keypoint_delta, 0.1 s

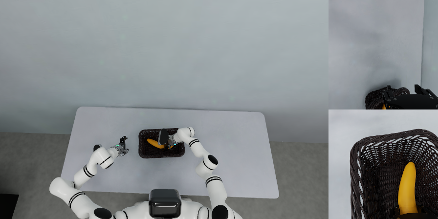R -11 1335 354, -40 92 2, 15 5 99, 40. L -236 1176 323, 9 89 45, 0 -45 89, 61. Camera 1371, 0 91 42, 100 0 0

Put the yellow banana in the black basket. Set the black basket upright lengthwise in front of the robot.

R500500500507502539495499461 L502501498501500503502503494
